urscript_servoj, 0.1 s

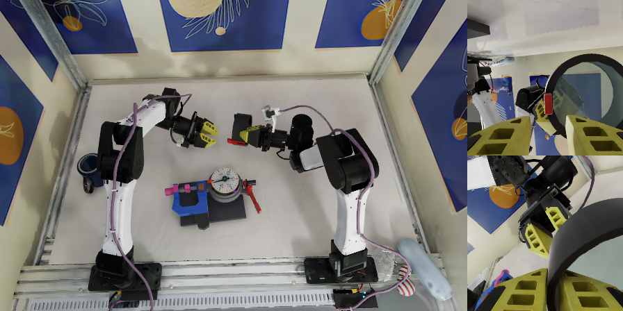R joints 15 119 51 65 -62 37, 396 -43 141, 23 97 -3, 75 -20 -63, 6. L joints -13 135 105 -58 70 -87, 408 49 108, -21 -92 -35, 97 -24 6, 25. Camera -175 -7 977, 51 0 -86, -3 -100 -1
servoj([0.2695, 2.0832, 0.8904, 1.1430, -1.0748, 0.6452]) # right
rq_move(238) # right
servoj([-0.2222, 2.3628, 1.8403, -1.0099, 1.2246, -1.5248]) # left
rq_move(187) # left

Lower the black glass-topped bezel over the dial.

rq_move(255) # right
servoj([-0.2244, 2.3497, 1.8513, -1.0237, 1.2233, -1.5231]) # left
rq_move(189) # left
